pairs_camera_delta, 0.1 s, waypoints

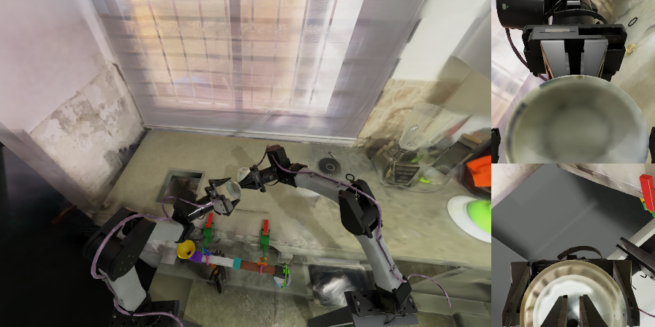R -22 87 837, -93 35 5, 35 91 23, 7. L -51 103 810, 83 -41 37, 34 91 24, 89. Camera 875, 0 -64 -77

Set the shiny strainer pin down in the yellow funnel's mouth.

R: position x=+0 y=-1 z=-1 rotation rx=+0.2 ry=+0.1 rz=-0.1 grip=-7 | L: position x=-1 y=+0 z=-1 rotation rx=+0.0 ry=-0.2 rz=+0.0 grip=-19
